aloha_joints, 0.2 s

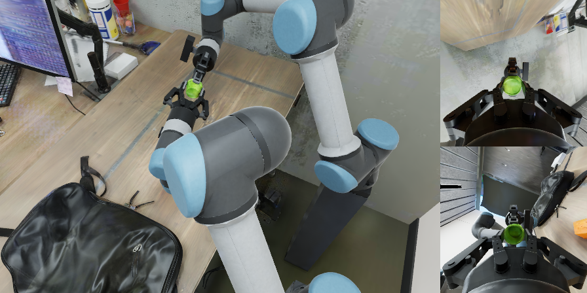R joints -204 -55 76 -22 -39 -110, 550 -137 284, -25 97 0, 32 8 -94, 46. L joints -211 -52 108 -237 -135 -160, 544 -114 286, 26 -97 0, 91 24 33, 44. Camera 162 474 923, 27 -54 -80, -89 -45 1
[-3.676, -0.902, 1.893, -4.135, -2.348, -2.801, 0.52, -3.562, -0.955, 1.327, -0.376, -0.676, -1.913, 0.54]

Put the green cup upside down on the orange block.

[-3.676, -0.902, 1.893, -4.135, -2.348, -2.801, 0.04, -3.562, -0.955, 1.327, -0.376, -0.676, -1.912, 0.90]
